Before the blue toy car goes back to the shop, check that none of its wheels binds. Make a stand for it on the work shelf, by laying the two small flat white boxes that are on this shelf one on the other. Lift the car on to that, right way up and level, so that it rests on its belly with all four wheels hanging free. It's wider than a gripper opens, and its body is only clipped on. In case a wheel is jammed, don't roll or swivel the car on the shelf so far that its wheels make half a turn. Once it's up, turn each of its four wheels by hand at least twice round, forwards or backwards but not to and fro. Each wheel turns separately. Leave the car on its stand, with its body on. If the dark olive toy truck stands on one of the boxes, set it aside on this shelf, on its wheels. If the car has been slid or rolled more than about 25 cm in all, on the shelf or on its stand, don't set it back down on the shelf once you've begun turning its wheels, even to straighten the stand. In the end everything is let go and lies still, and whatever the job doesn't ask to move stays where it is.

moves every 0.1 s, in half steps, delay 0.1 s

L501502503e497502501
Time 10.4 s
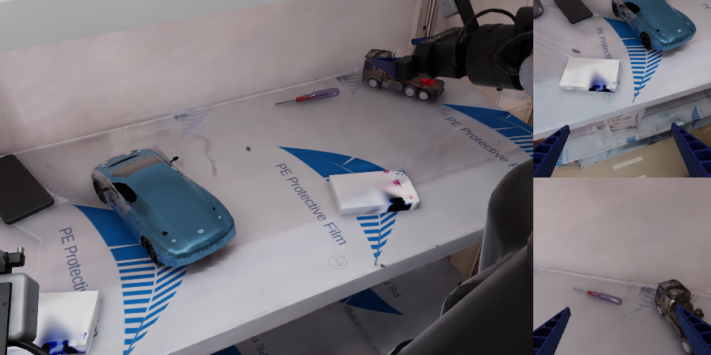C539 R556603467438524575577499564104e628628378 L459607318485559579599503517103e521567223

L500510507498500496500e489510502
L501522516497500491500e477522506
L500530524496498488500e466532510
L498536530495498487500e458538515
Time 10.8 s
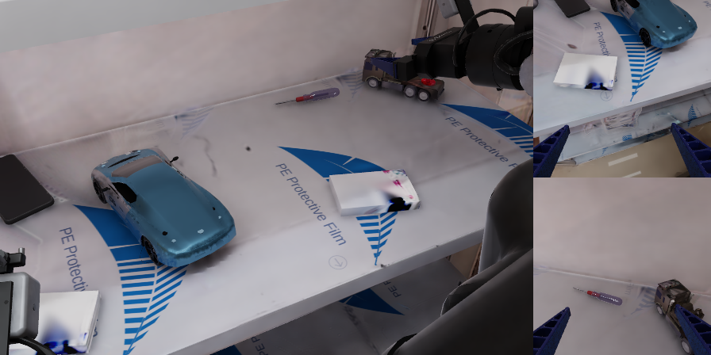C539 R556603467438524575577499564104e628628378 L459611320487561578598498518103e518570224

L498540538492496487500e449542521
L492540543491494489500e443542526
L489536548490494490500e437542534
L480532550488490492500e433538541
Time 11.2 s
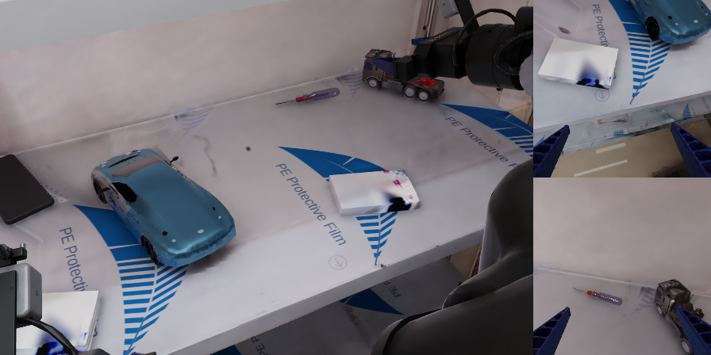C539 R556603467438524575577499564104e628628378 L458619327489567573597491523103e508577229

L469526552489486495500e432534545
L464516553488484499500e434528549
L456504552491480503500e437520552
L452492552493478507500e443514551
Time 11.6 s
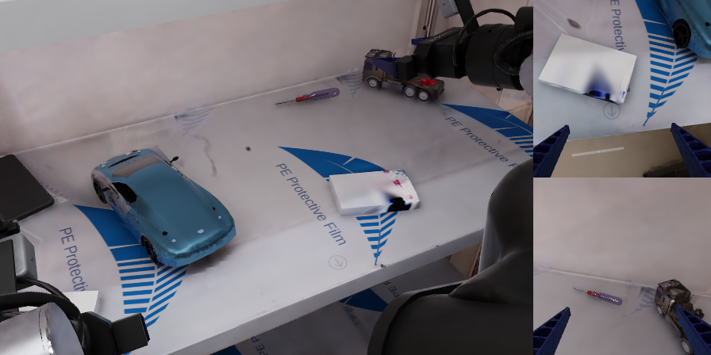C539 R556603467438524575577499564104e628628378 L451624337483574565593491536103e495584238

L451484546496478509500e449508550
L452476542499480512500e456502545
L456472535500480510500e463498540
L462472530502482508500e469496534
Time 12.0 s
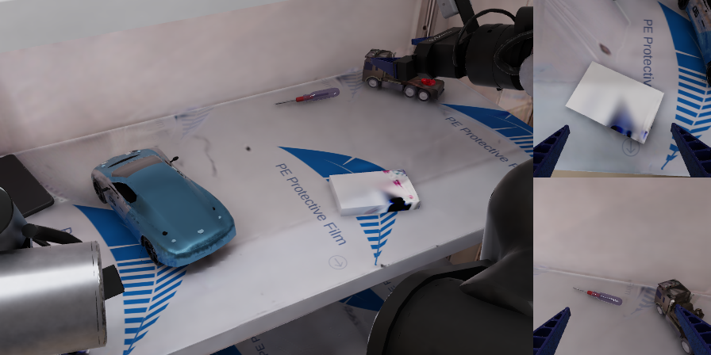C539 R556603467438524575577499564104e628628378 L441621345467574559586498551103e485585247

L471476524502488508500e477496526
L484484513501492506500e488498514
L494492505e495500507
hold
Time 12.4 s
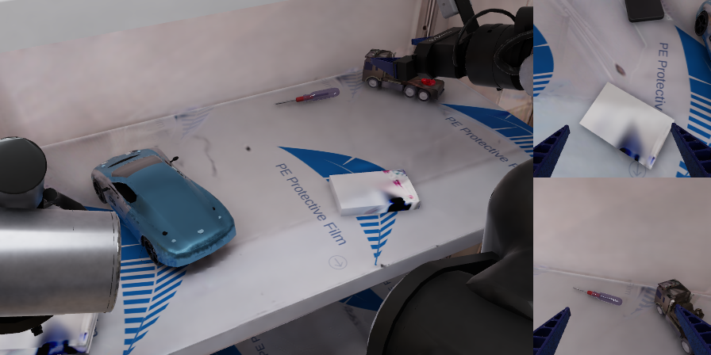C539 R556603467438524575577499564104e628628378 L435617349459572556581501558103e481584252

hold
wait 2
R484510470498486499500 L499508502499484497495
R472520439498472496500 L498516503497466493495
R463528413499460494500e572494499 L502522508496452492500
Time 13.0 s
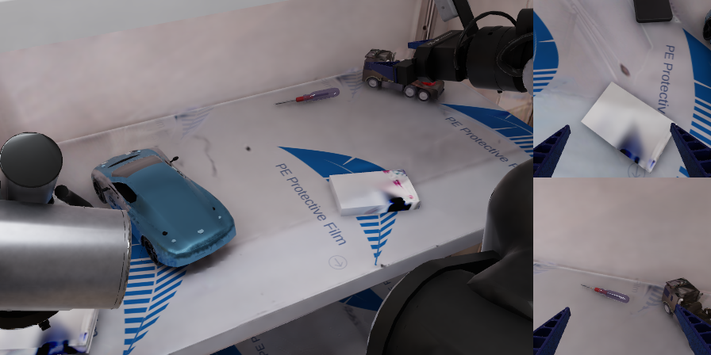C539 R553605463433525570572499569104e631628377 L435618348455573552575500566101e479584254

R456532399496452495500e577488502 L501524513496444492500
R456538394497450493500 L503526514494444491500
R455534396497452493500 L499526512494444491500
R455536393495452494500 L498526510494442491500
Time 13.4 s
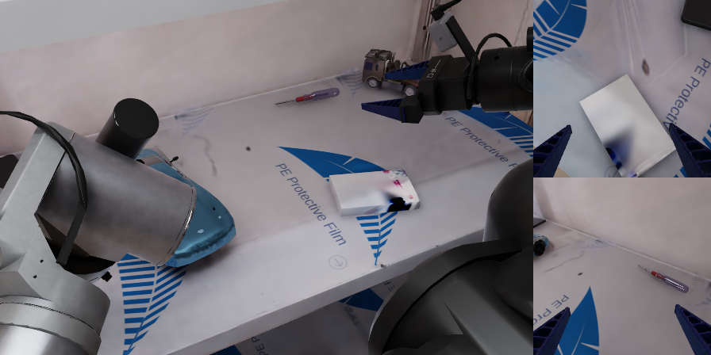C539 R544611442414529543544498590104e642626378 L435623350444578528542498591099e471579268

R454536395495450494500 L501526513494440491500e478508609
R463548399496452492500 L501534513494446491500e487506596
R471552402497454491500 L498542510496454492500
R494554428497466491500 L501550506497474493500
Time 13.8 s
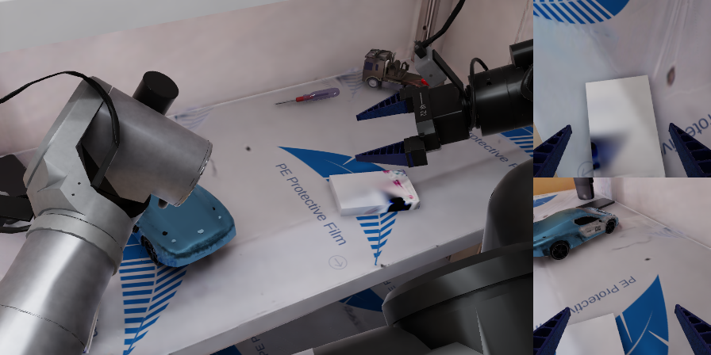C539 R535619420406534510510500600104e647624380 L434630351442582501502500600099e467581286

R512554455500478490500 L501548503499492497500
R512536479498490492500 L498528499500498500469e497488498
R503514492 L502514497498500499469e495480497
L497498498499500502481
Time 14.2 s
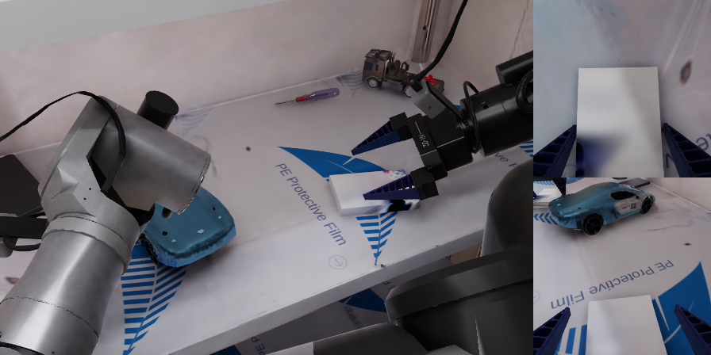C539 R536626412408539496496500600104e649623380 L435637352444583497495500600084e467583290

L500502500500500500489
L500500500500500500489
L500500500500500500489
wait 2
L500476500
L500454500
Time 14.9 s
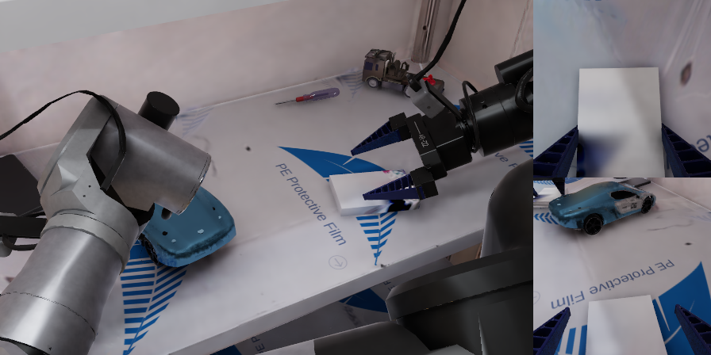C539 R536627412408539496496501600104e649623380 L434637351444583496494501600080e467581290

L498446503
L501454503e492450502
L501474503e493458500
L499490502
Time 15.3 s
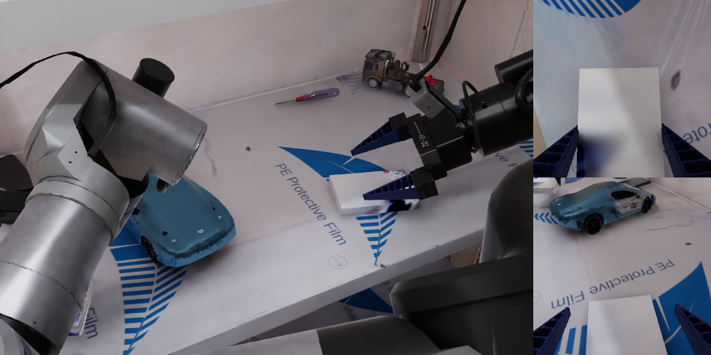C539 R536627412408539496496501600104e649623380 L434628352444583496494501600080e466576291

hold
hold
hold
R503522502501500503500 L520486514503516507490
R505544503 L536470525503534517490
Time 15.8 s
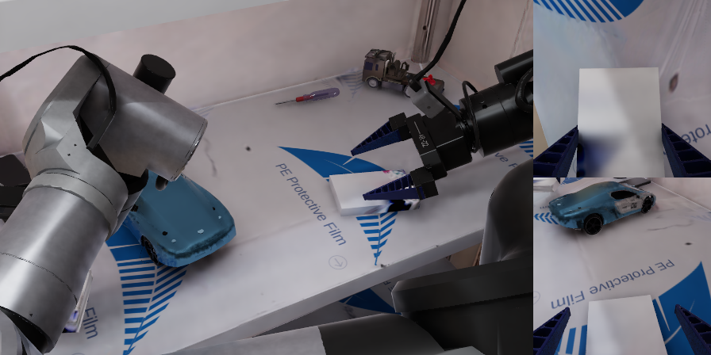C539 R536627412408539496496500600104e649623380 L435626352443582498496500600080e465573290

R506552502 L552456534505550525490
R502542501499502502500 L563450539505558528490e499448470
R500524500499502502464 L578456549505560525490e500452483
R501510498499500502464 L585458559504560522490
